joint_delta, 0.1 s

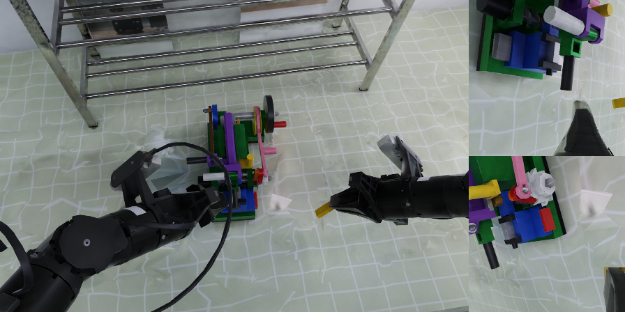R joints 5 81 -40 59 42 -11, 281 -146 115, 28 61 -74, -30 -68 -67, 7. L joints -24 76 -47 -54 30 0, 288 70 174, 41 -63 -66, 5 -71 70, 38. Camera 92 59 676, 47 -7 -88, -14 -99 0

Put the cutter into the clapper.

R567553453588529679493 L500472523497507284491
